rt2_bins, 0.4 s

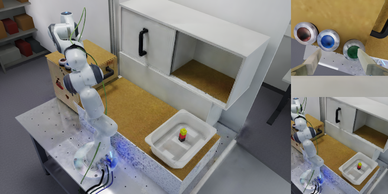R 168 507 331, 2 8 -100, 32 -94 -7, 78. Camera -627 -897 1269, 58 50 -65, 68 -73 5

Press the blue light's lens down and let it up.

1 128 128 128 128 128 128 0
